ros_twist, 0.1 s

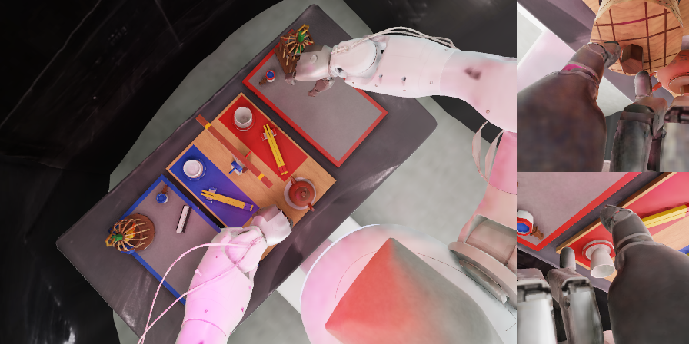R 527 -274 153, 2 3 -100, -98 -22 -3, 45, tips -51 -67 200, -48 -121 201, -25 -78 96, -5 -80 91, 13 -87 81. L 289 62 134, -1 -1 -100, 8 -100 1, 28, tips -46 76 196, -45 112 196, -27 76 99, -5 79 94, 13 84 84. Camera 381 40 1010, 6 -6 -100, -69 -73 0

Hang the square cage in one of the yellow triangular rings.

right_twist: {linear: {x: 0.028, y: -0.117, z: 0.044}, angular: {x: 0.89, y: -0.35, z: -0.63}}
right_gripper: {position: 0.048}
right_thumb: {thumb_x: 0.000, thumb_y: 0.000, thumb_z: 0.000}
right_index: {index_x: 0.000, index_y: 0.000, index_z: 0.000}
right_middle: {middle_x: 0.000, middle_y: 0.000, middle_z: 0.000}
right_ring: {ring_x: 0.000, ring_y: 0.000, ring_z: 0.000}
right_little: {little_x: 0.000, little_y: 0.000, little_z: 0.000}
left_twist: {linear: {x: 0.025, y: 0.001, z: 0.164}, angular: {x: -0.06, y: -0.03, z: 0.07}}
left_gripper: {position: 0.030}
left_thumb: {thumb_x: 0.000, thumb_y: 0.000, thumb_z: 0.000}
left_index: {index_x: 0.000, index_y: 0.000, index_z: 0.000}
left_middle: {middle_x: 0.000, middle_y: 0.000, middle_z: 0.000}
left_ring: {ring_x: 0.000, ring_y: 0.000, ring_z: 0.000}
left_little: {little_x: 0.000, little_y: 0.000, little_z: 0.000}
